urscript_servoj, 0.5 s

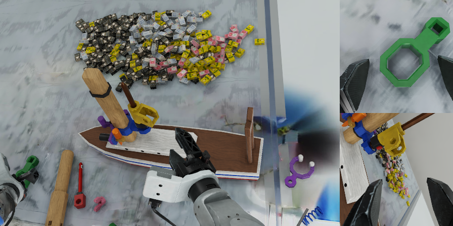R joints -18 -44 58 -11 -19 10 -24, 292 -50 177, 83 54 -15, 39 -35 85, 47. L joints -19 36 -8 57 -50 5 5, 273 382 0, 58 39 -71, 55 -83 0, 73. Camera 0 -198 717, 53 25 -81, 14 -97 -21
servoj([-0.3132, -0.7721, 1.0107, -0.1892, -0.3248, 0.1692, -0.4132]) # right
rq_move(108) # right
servoj([-0.3261, 0.6197, -0.1317, 0.9942, -0.8799, 0.0925, 0.0898]) # left
rq_move(29) # left

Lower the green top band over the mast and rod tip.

rq_move(105) # right
servoj([-0.3281, 0.6170, -0.1366, 0.9896, -0.8795, 0.0933, 0.0951]) # left
rq_move(152) # left
